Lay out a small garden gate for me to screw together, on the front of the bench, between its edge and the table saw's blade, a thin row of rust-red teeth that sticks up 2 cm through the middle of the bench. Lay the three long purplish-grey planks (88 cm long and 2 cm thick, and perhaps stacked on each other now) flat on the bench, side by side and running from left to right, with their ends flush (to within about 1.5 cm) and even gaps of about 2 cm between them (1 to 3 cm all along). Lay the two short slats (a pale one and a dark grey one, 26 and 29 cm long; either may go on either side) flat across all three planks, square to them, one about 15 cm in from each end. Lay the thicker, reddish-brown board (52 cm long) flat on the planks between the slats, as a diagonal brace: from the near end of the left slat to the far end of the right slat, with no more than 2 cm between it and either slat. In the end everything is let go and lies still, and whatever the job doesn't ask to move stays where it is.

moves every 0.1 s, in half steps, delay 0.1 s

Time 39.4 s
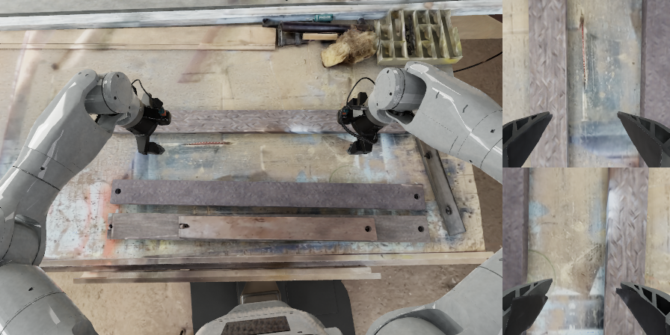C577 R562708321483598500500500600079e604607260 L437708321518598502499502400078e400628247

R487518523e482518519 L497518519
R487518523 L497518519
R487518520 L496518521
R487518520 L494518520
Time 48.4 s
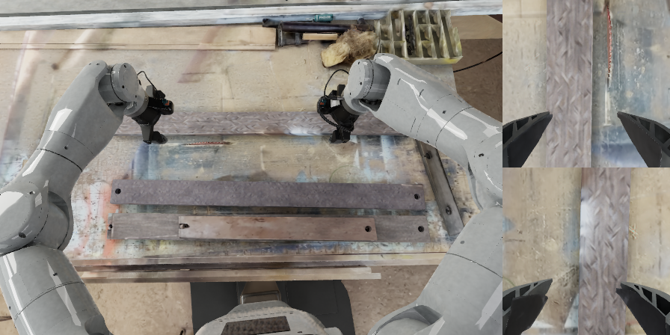C577 R553717331483598500500500600079e592613270 L435717331517598502501502400078e409631255

R493508510 L499510509
R494508508 L499508509
R494508508 L500508507
R496508507500498500500 L498508506
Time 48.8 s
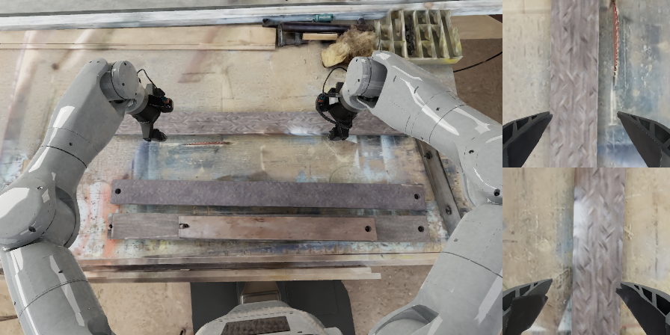C577 R553718333483599500500500600079e590615271 L435718333517598502501502400078e411631256

R494506506 L499508504
R494506506 L499508504e514494512
R497508505 L499508504e514494512
R497508505 L496504507499500502500
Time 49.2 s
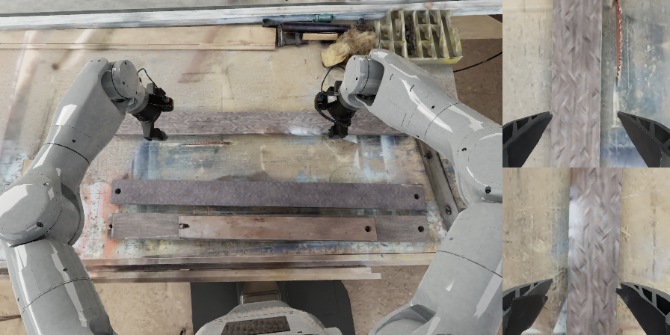C577 R552719334483599500499500600079e588615272 L434720334518598501501501400078e413631258

R497506505 L497504508
R494506506 L500504507
R494506506 L498506506
R494506506 L501506506
